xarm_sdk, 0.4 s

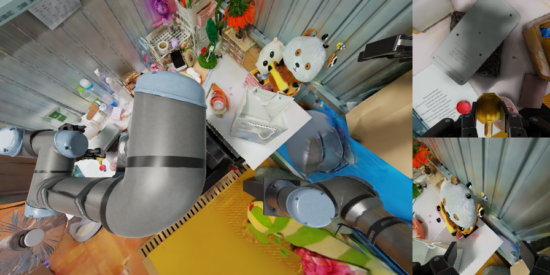R 371 -366 403, 48 1 -88, 0 -100 0, 87. L 112 523 62, -2 -3 -100, 22 -97 3, 35. Camera 75 -2 735, 23 7 -97, 8 -100 -6
right.set_servo_cartesian([371.3, -366.0, 402.7, -179.7, -28.6, 0.1])
right.set_gripper_position(847)
left.set_servo_cartesian([112.3, 522.8, 62.0, 178.5, 1.3, 12.9])
left.set_gripper_position(338)

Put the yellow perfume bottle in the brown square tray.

right.set_gripper_position(848)
left.set_servo_cartesian([221.3, 428.3, 57.4, 179.6, 0.3, 6.1])
left.set_gripper_position(0)
